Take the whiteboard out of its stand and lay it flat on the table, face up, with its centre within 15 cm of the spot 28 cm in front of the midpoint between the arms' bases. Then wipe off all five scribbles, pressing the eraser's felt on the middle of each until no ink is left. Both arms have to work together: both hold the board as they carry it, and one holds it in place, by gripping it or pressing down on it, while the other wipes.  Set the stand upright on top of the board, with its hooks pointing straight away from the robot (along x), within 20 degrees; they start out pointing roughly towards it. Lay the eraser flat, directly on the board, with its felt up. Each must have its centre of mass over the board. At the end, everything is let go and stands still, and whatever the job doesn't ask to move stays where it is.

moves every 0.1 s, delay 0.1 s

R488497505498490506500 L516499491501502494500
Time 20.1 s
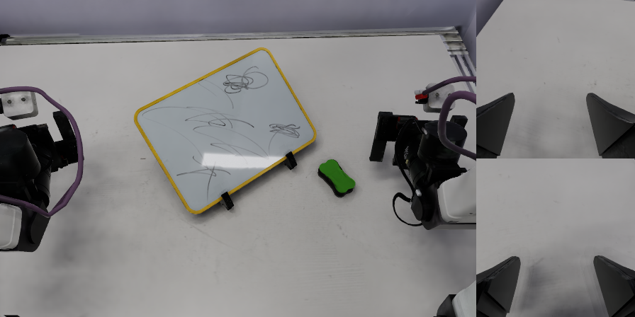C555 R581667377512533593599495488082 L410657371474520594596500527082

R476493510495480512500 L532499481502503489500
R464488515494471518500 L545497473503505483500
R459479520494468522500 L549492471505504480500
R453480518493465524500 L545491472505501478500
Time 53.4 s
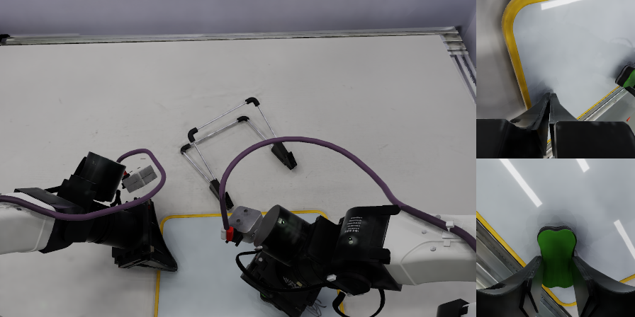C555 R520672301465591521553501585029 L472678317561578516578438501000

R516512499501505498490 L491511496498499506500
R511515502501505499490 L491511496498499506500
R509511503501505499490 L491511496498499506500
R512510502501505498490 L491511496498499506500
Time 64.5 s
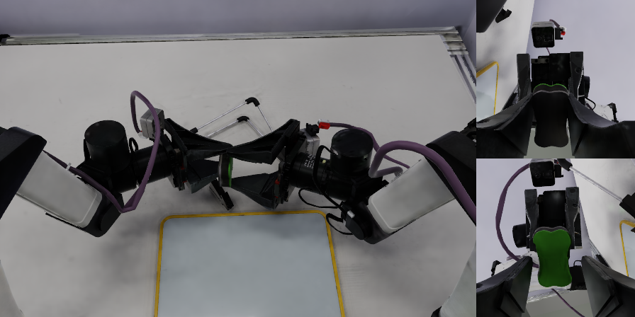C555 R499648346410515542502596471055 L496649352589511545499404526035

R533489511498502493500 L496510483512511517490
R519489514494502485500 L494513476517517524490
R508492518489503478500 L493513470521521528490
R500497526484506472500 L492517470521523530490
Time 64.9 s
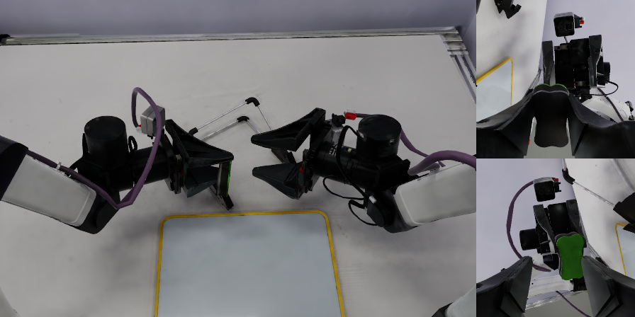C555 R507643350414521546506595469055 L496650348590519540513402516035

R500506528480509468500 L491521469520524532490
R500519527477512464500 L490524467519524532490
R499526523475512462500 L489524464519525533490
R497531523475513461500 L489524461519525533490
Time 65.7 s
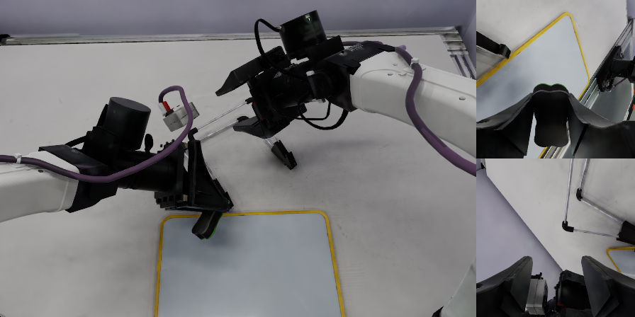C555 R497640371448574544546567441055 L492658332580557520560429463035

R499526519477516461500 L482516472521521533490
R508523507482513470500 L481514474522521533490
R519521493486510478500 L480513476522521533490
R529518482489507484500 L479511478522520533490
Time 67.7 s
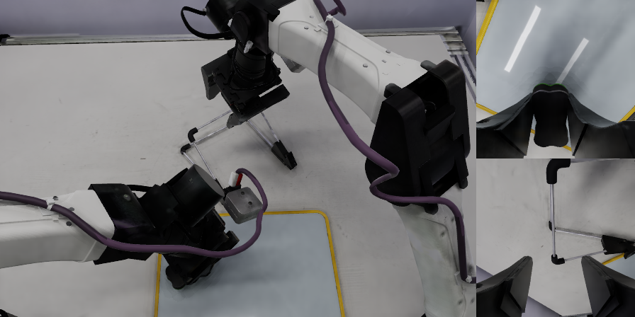C555 R494647376488595530556532423055 L485673316540588526557499418035

L497501498
L497501498
L497501498
L497500498
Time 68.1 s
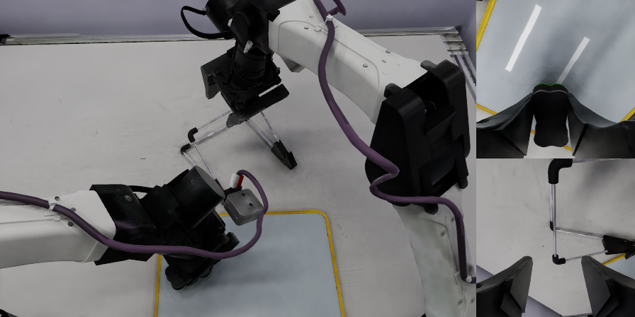C555 R494647376488594531556532423055 L485674316540588526556499417035

L498500499
hold
hold
hold
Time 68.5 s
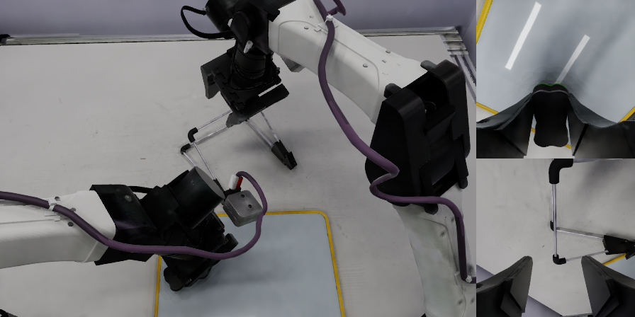C555 R494647376488594531556532423055 L484674316539589525556499417035

hold
R501509506499499500481 L501498500500500499519
R501517512499499500481 L501497500500500499519
R500523513499499500486 L501487500500500499518
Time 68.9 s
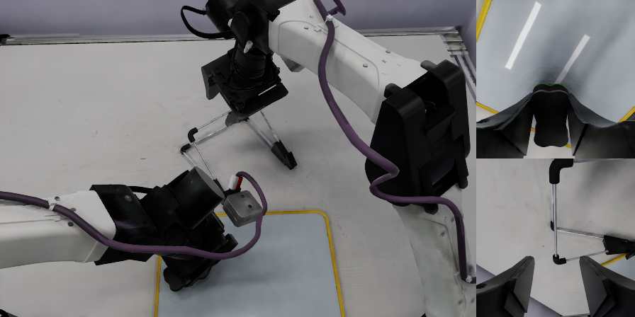C555 R494647377487594531555533423043 L484674316539589525556499417043

R500527514 L501477500
R498525511 L502464501
R498524509 L506452504502500497500
R499521504 L495457515502490497500
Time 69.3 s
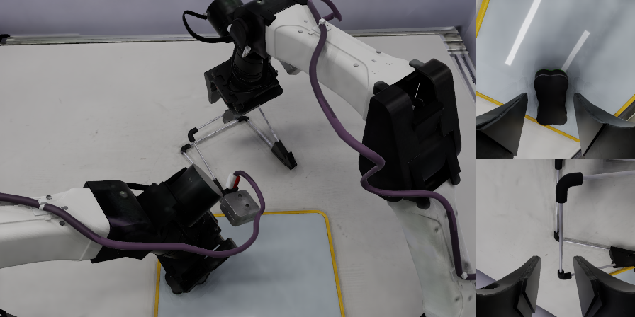C555 R494652381487594532555533423036 L483670315537590524556499417052

R501518501498498499500 L479470522501480499500
R502515499498498499500 L464482529500471500500
R502512499498498499500 L459486534500465500500
R503511499497498499500 L461485535501464499500
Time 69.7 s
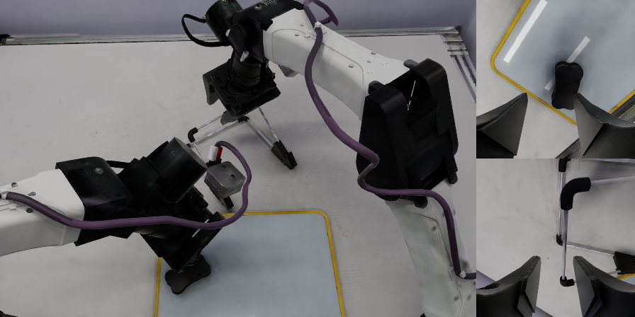C555 R493654382487594532555534424036 L477662320533589531568500427052

R503510498497498499500 L462484535501464498500
R503510498497498499500 L462483535501464498500
R502508498 L463481537502463498500
R501505498 L464479538503463498500
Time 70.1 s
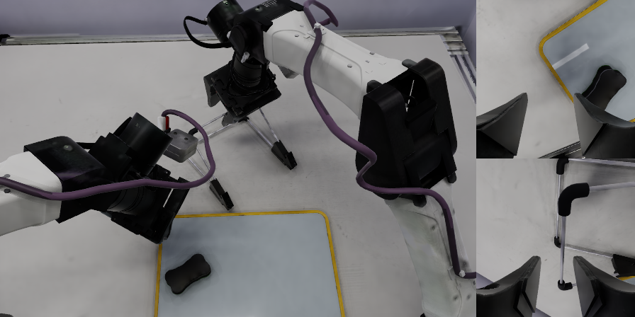C555 R493656382487594531556533424036 L464661329520590539589500454052

R500503498 L464480538503463498500
L475486528503473498500
L486491517502483499500
L497495508501492500500
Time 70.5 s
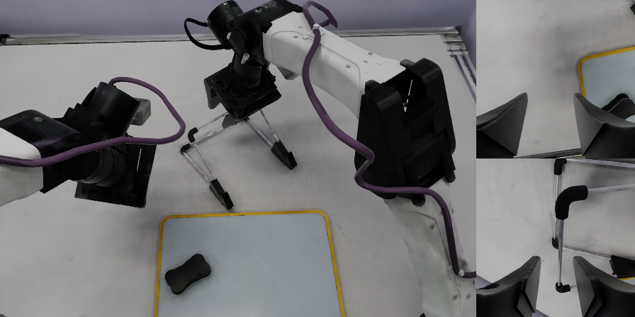C555 R493657381486594530557532424036 L453657338507589545599500484052

L501495506501496499500
L501494507501496499500
L502494508502497499500
L502494507502497499500
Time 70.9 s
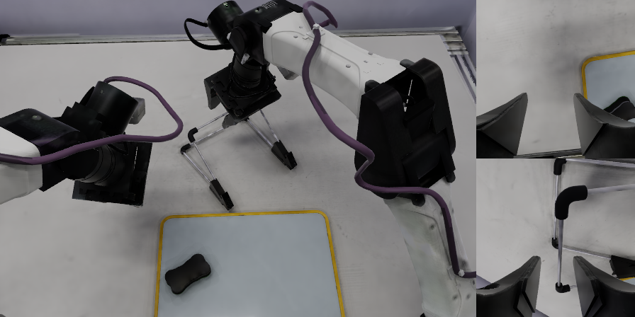C555 R493657381487594530557532424036 L453657338506589545599500488052

L501496505
L500498503
hold
hold
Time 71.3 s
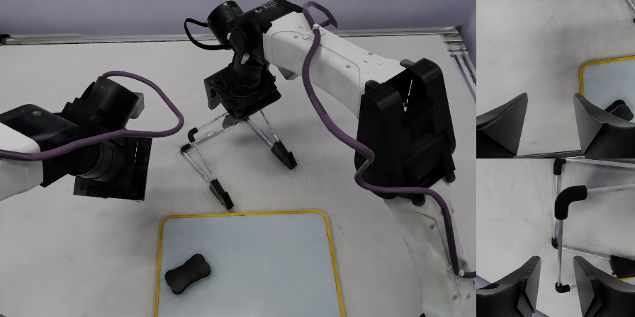C555 R493657381487594530557532424036 L453656339505588546599500490052

hold
R500500500500501500464
R500499500500501500464
R500499500501501500476
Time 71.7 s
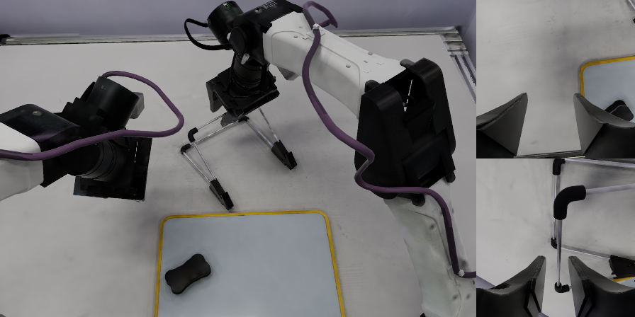C555 R493657381487595530557532424014 L453656339505588546599500490052

hold
hold
hold
hold
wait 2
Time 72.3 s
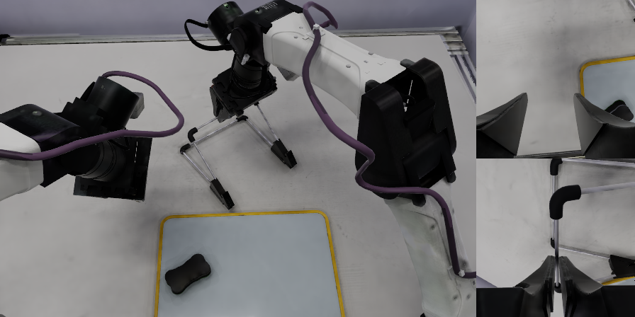C555 R493657381487595530557532424003 L453656339505588546599500490052

hold
R501499501
hold
R501499501
R501499501
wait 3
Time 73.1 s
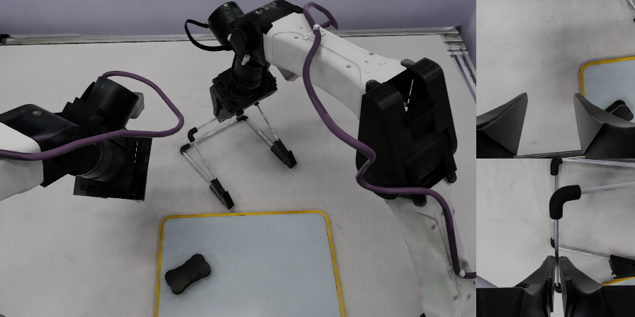C555 R494657381487594530556532424003 L453656339505588546599500490052

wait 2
R501489500500499500497
R501479499
R499473491500490500497
R495468483501481501497
R493470471500470502497
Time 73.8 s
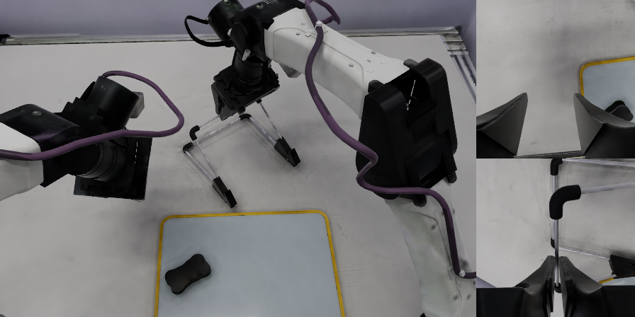C555 R495655381489595530558531424003 L453656339505588547599500490052

R491468461500461503497
R490464453500456505497
R489464448500452506497
R489469446500451506497
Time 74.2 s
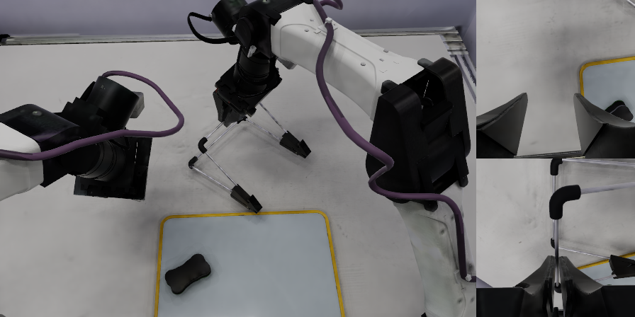C555 R496649371482595524580528447003 L453656339505588547599500490052

R491473445499450506497
R493478444499450505497
R495480444499450506497
R498482443499450506497
